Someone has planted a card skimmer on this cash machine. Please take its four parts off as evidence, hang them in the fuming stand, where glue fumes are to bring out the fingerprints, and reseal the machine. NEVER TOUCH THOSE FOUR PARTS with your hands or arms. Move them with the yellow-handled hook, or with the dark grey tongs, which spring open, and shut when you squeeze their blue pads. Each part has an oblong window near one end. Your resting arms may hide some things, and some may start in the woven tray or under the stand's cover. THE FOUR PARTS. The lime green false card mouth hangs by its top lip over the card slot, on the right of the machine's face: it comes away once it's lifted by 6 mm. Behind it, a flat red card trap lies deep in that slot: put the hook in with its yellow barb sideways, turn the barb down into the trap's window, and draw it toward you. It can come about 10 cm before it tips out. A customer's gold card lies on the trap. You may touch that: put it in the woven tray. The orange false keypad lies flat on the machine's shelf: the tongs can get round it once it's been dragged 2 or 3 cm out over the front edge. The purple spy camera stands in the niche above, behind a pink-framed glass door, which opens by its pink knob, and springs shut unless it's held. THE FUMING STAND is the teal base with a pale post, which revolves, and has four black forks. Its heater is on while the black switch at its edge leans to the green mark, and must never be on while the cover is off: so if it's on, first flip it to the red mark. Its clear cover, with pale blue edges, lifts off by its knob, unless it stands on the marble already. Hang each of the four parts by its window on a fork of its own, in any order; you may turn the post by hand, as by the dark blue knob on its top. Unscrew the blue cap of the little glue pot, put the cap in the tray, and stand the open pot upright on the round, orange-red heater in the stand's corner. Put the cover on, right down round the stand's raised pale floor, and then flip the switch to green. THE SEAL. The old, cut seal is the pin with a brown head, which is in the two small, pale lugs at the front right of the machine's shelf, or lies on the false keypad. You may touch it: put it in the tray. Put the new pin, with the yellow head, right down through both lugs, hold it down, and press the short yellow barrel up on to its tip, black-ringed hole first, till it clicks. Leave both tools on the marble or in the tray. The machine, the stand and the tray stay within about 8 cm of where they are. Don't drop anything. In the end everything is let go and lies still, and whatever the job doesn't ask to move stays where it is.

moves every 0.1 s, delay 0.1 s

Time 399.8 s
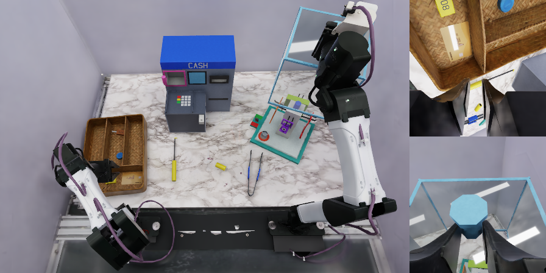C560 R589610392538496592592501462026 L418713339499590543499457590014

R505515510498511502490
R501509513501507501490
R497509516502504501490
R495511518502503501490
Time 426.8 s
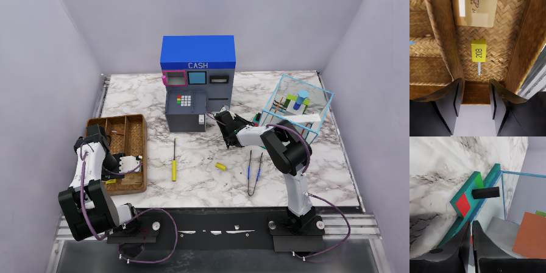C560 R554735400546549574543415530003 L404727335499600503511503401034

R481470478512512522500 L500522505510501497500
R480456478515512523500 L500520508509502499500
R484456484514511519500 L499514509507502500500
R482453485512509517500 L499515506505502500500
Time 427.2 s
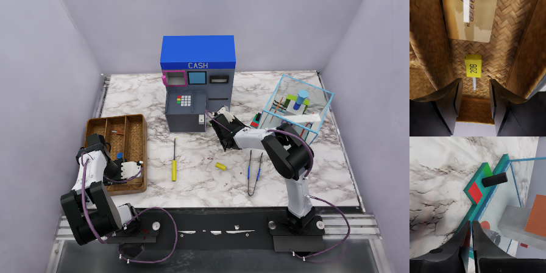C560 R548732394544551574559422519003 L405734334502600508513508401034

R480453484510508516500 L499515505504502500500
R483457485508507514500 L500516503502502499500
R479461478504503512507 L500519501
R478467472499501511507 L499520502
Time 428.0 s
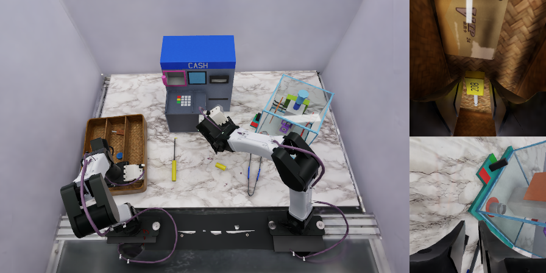C560 R535721381536558573572433517017 L404742335502599511512510401034

R480496461482493505508 L501504499
R482494467484494505506 L501503499
R479495464482492505509 L501502499
R480497462480490504509
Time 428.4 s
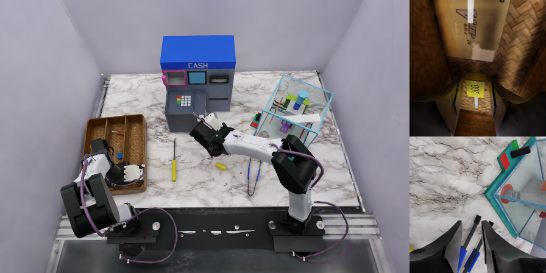C560 R529722372530569566572438531025 L404743335502599511512511401034

R485496470483492503506
R484497470481491503506 L500499501501501500467
R485498472480491503506 L500499500501501500466
R487497476483492502505 L500499500500500500477
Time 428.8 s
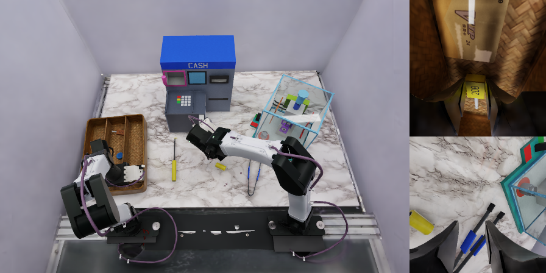C560 R525723364524579557571446545035 L404743335503599512511512401024

R488500476481490501500 L499499500500500500477
R489502476479489500500 L500500500500500500477
R491502479481490499500
R492501480480489500500
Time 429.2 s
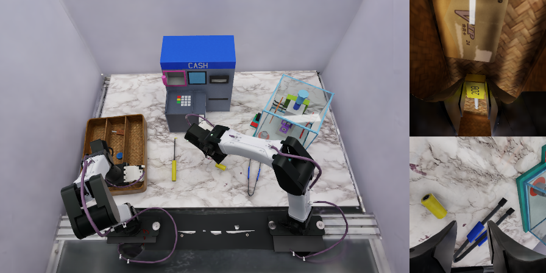C560 R521724359518587546569455557038 L404743335503599512510512401024

R494501481479489500500
R496499484482490500500
R496499486480489500500
R498499487477489500500
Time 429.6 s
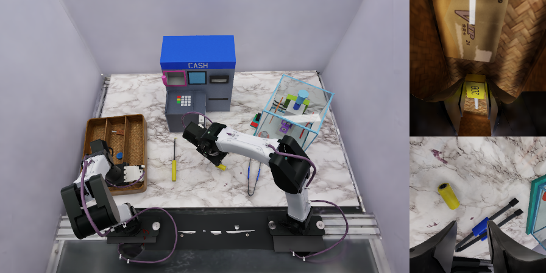C560 R518725356514593534563465569038 L404743335503599512510512401024

R498499488474487500500
R499499486472486500500
R500500483471485500500
R500499481470485500500
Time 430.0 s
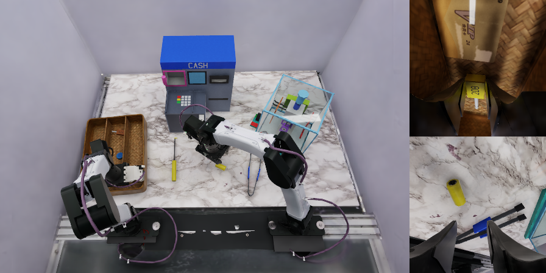C560 R517727355511598517556480580038 L404743335503599512510512401024

R501497482477488501500
R502495484483492501500
R504492485489495500500
R503491488492497501500
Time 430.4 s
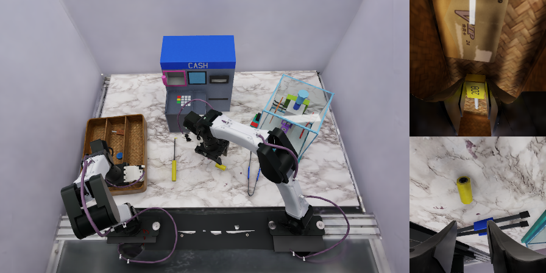C560 R517728353510599502549494587038 L404743335503599512510512401024

R502492491494498501500
R501492492495499501500
R501492494496499501500
R500493496
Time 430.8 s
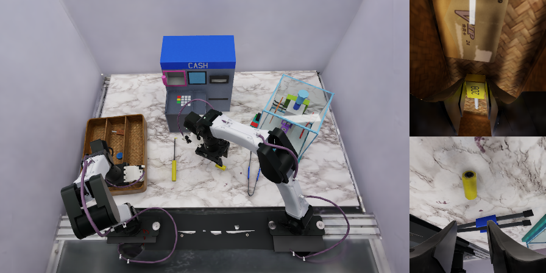C560 R517727352510599498547497588038 L404743335503599512510512401024

R500496498
R501498499
hold
hold
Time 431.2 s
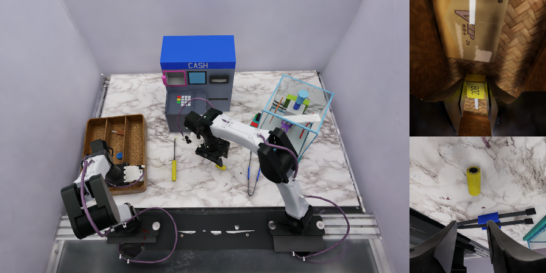C560 R517726350510599495547500589038 L404743335503599512510512401024

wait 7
R500504500 L499485500
R501509500 L499470500
R502513499 L500457500
R503517498 L499448502
R503519499 L500449498
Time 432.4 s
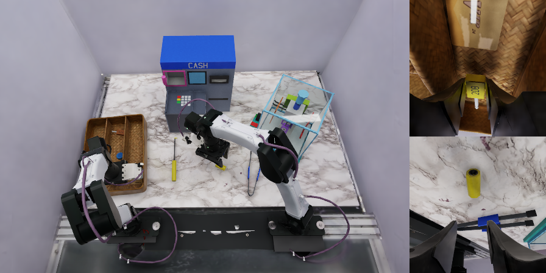C560 R517728350510599495547500588038 L404736336502599514510514402024

R501518500 L503455493496500498490
R500514501 L503468491495500498490
R500517501 L503481491496500498490
R501522501 L503491492497500498490
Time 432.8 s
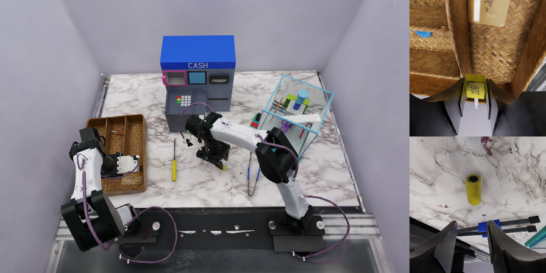C560 R517732350509599496547500588038 L404723337502599515510514402024

R502520500 L502494494
R502522500 L501494498
R501522500 L500494500
R502525499 L500494501
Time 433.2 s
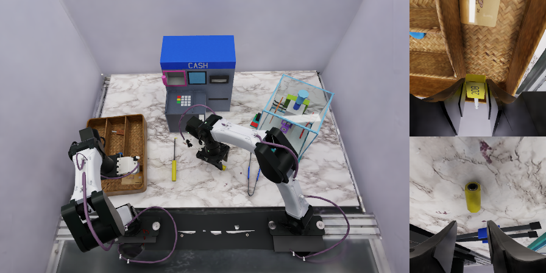C560 R517735351508600497547499588038 L404723335503599512511511401024

R503522498498500497500 L499494502
R503522498498500497500 L499495502
R504523498498500497500 L499497502
R504525498498500497500
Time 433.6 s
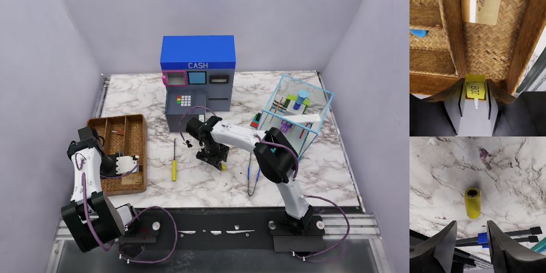C560 R517737351507600498547499588038 L404722335503599512511512401024

R505527497497500496500
R505527497497500496500
R505524497497500496500
R505521496497500496500
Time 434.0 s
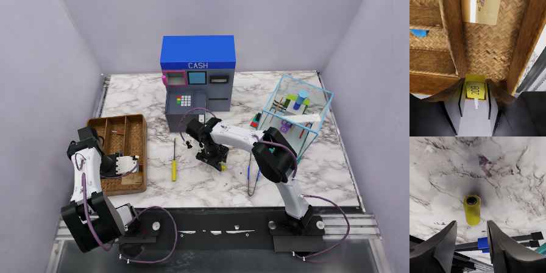C560 R516739351507600498547499588038 L404722335503599512510512401024

R505518496497500496500
R505517496497500496500
R505517496497500496500
R505517496497500496500
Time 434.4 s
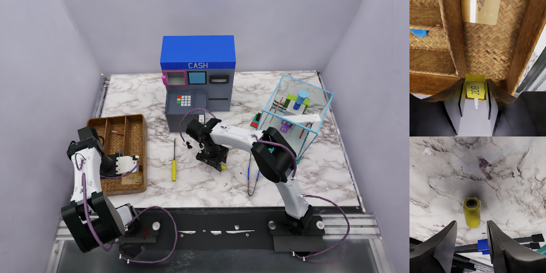C560 R516740351507600498547499588038 L404722335503599512510512401024

R505515496498500497500
R504510497
R502503499
R499499502
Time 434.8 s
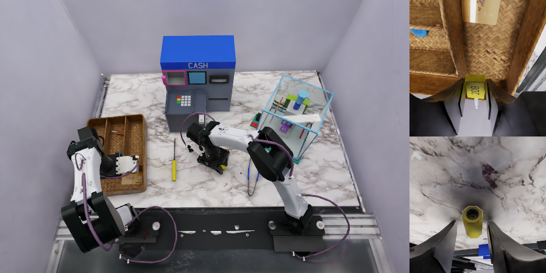C560 R518745350510599495547500588038 L404722335503599512510512401024

R499499502501500500495
R499499502501500500495
R499499502
hold
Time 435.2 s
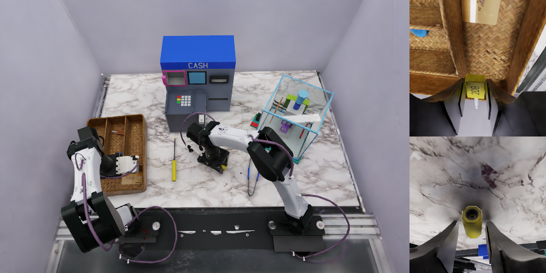C560 R518745350510599495547500588034 L404722335503599512510512401024

hold
hold
R499499501500500501467
R499499500500500501467
R499499500500500501479
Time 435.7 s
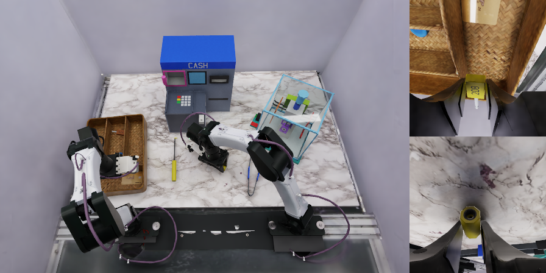C560 R518745350511599495547499588021 L404722335503599512510512401024

R499499500500500501481
R499499500500500501481
R499499500500500501481
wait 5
R499491500 L506496503501499498490
R499484500 L512493507502498496490
R499476500 L518490509503497494490
R499469500 L523489509503496492490
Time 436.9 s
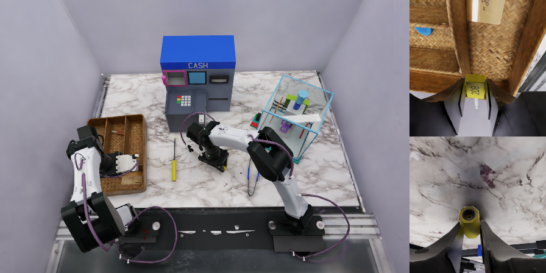C560 R518744350510599495547499588020 L405720337504599515511515402024

R498462501 L526490506502495490490
R500459500 L526490505502495490490
R501453500501500502490 L532486508503494487490
R502448501502500504490 L538482512505493485490
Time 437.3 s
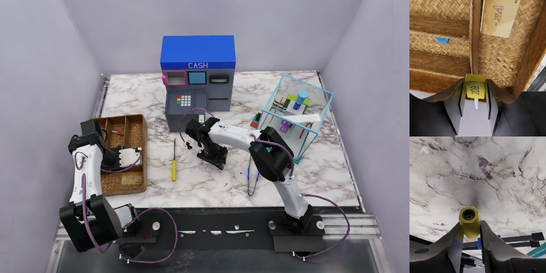C560 R517739351509599495547500588020 L410717341510598520514518403024

R502445502503500506490 L543478515506492483490
R503455501503500505490 L533484509504493486490
R502466502503499507490 L534484509504493486490
R502476503504499508490 L535483510505492485490
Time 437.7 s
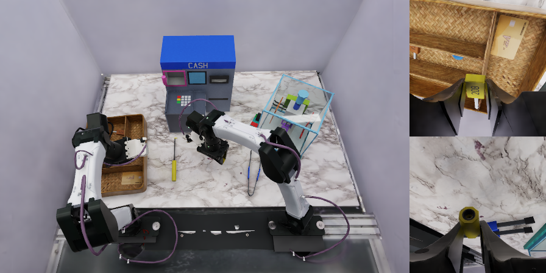C560 R516728353504600498548499588020 L420712346520594526521522405024

R500481505504498510490 L542478515507492483490
R502485503504499507490 L533481511506493486490
R499487506505499510490 L533479514507493486490
R496489508506498513490 L535477517508492485490
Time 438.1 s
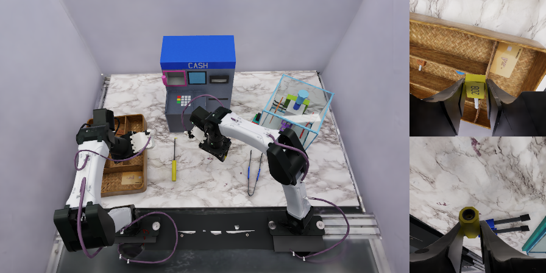C560 R517725354498600501547500588020 L429708349529591531528523407024

R496491509507498515490 L541473521510493483490
R496489509507498513490 L533477518509494486490
R493488511508498515490 L532475519510493485490
R490488512509498516490 L534474520510492485490
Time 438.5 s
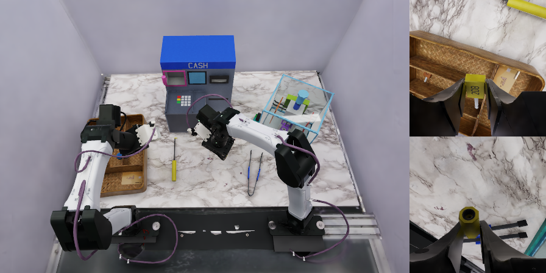C560 R517725356488599505547501588020 L438703354537585537536524410024

R491490512509498518490 L541470524511492483490
R492489511508498514490 L533473520510494486490
R490487513509498516490 L532471522511493485490
R488487514510498517490 L533470523511493484490
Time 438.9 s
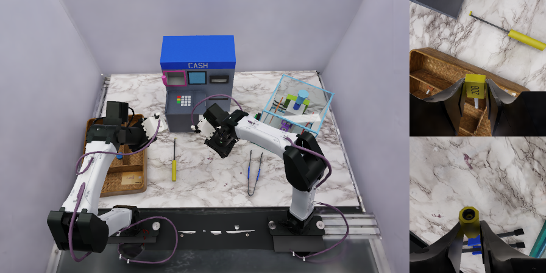C560 R517724358476597510547502588020 L448699358544578544543524413024

R489489514510497519490 L540466525513493482490
R489487516511498521490 L544464528514492480490
R486485519513497522490 L544462530515491479490
R485484519513497522490 L539465528515491480490
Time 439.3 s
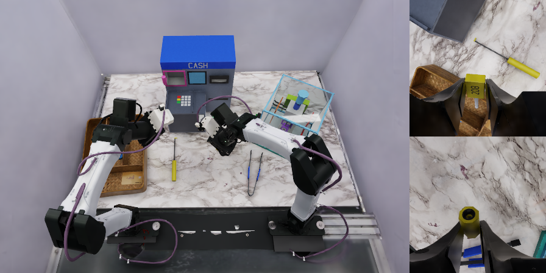C560 R517725361463592516546503589020 L459693364552569551551524417024

R484483520513497523490 L538468529515489480490
R483482521514497525490 L537472530514488479490
R485482519513497522490 L530479526512489482490
R484480520514496524490 L530481527513488480490
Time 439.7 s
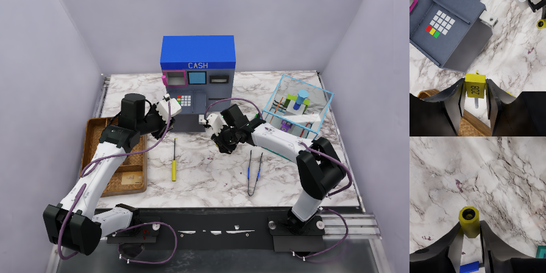C560 R516725365449583523546504589020 L471686370559553561559523423024

R482477522516496526490 L532482530514487478490
R482477523517496528490 L535486531514487476490
R483476524518496529490 L536486532515487474490
R482473523517496528490 L529484529515487475490
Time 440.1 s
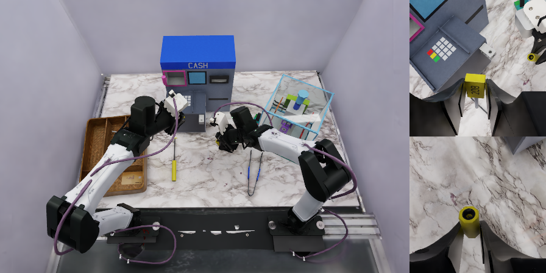C560 R515726369435570529545504589020 L482684376562538569568518429024

R481471521517496526490 L524481526516487476490
R482471519515496524490 L520479522515488478490
R483475516513496522490 L518478520515489479490
R486480514511497519490 L514481517513490482490
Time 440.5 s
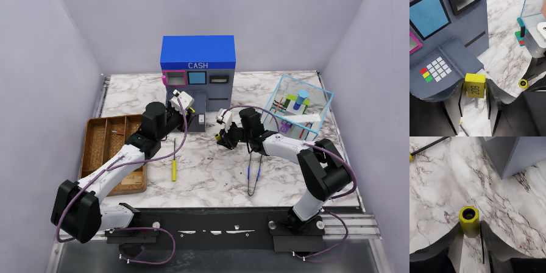C560 R513722375422551536543502590020 L491684382561521576576511436024

R489486511509497516490 L511484514511491483490
R490489509507497514490 L508485511510492485490
R491489508507497514490 L508486509510493486490
R492489508507498513490 L508488508509493486490
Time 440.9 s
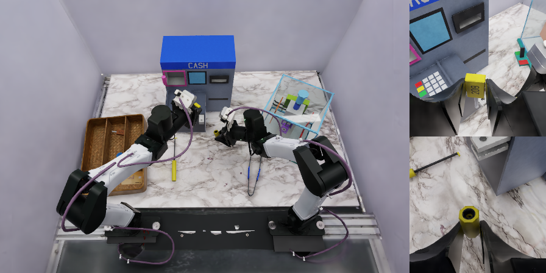C560 R511720378416538538541501591020 L495683386559509580580507440024

R493490507506498513490 L509490507508493486490
R493490507506498512490 L505491505507494489490
R494489507507498512490 L501491502506495491490
R494490507507498512490 L497491500505496493490
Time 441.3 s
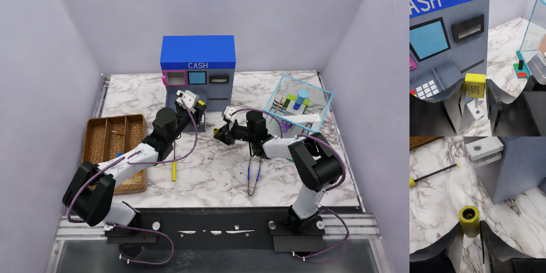C560 R510720380412529539541501591020 L499682388557501582582503443024

R495490506506498512490 L497492499504497494490
R494490506506498512490 L497495498503497495490
R495489506506498512490 L497497498502497496490
R496489504506499510490 L498497498502497497490
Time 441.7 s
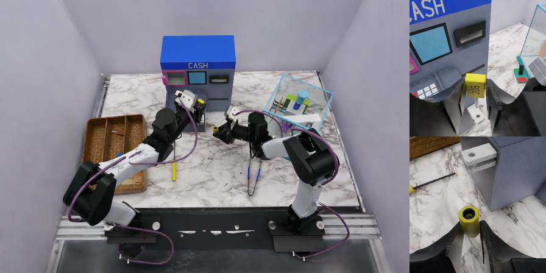C560 R509719382410520539540501592020 L499681389556498583583502444024

R496490502504499507490 L499495499502498497490
R497491500503499505490 L500494499502499498490
R497492500503499504490 L499496500
R498495500502499503490 L500504500
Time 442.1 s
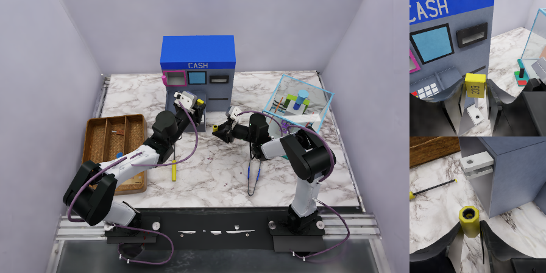C560 R509718383409514539540500592020 L499680389554495584584501446024

R498496500502499503490 L500509499
R499498499 L500511499
L501513500
L502513501
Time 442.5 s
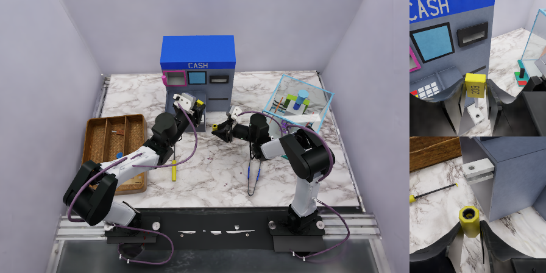C560 R508716383409511539539500592020 L498681388553494584584501446024

L502513502
L502513501
R500502500 L502513501
R500502500 L502511501
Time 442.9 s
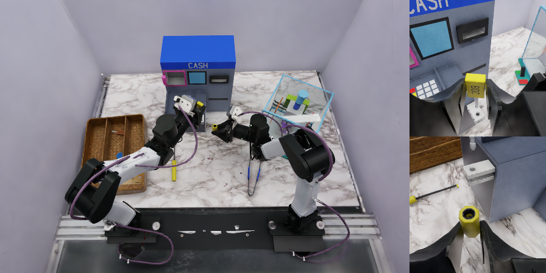C560 R508716383408510539539499592020 L498684388553494584584501447024

R500502500 L502510501
L502507501
L501505501
L501506501
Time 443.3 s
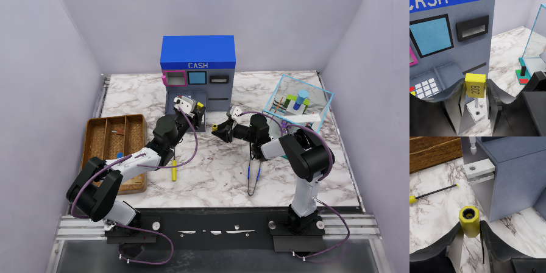C560 R508716383408511539539500592020 L498685388553493584585501447024

L501506501
L501506500
L501505500
L501503500
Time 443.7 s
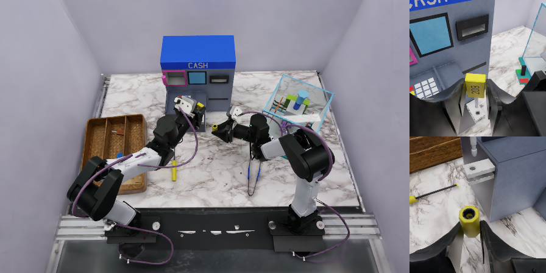C560 R508716383408511539539500592020 L498686388553494584585501447024

L500502500
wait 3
L500504500499500501506
L500507500
L500509499498500502500
L501511499497500502500
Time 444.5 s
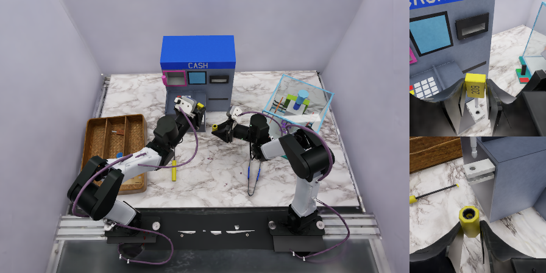C560 R508716383408511539539500592020 L498687389553495584585501447024

L501508499
L501505499
L501504499
L501503499
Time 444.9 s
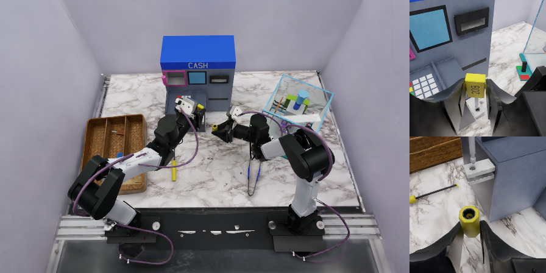C560 R508716383408511539539500592020 L498688388554496584584501446024

L501503499
L501503499
L501506499
L500508499
L500509500
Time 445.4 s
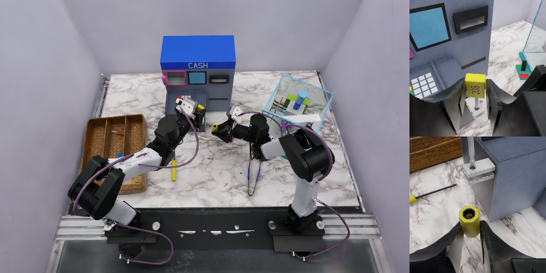C560 R508717383408511539539500592020 L499689388554497584584501446024

L500507500
L500506501
L500503500
L500502501
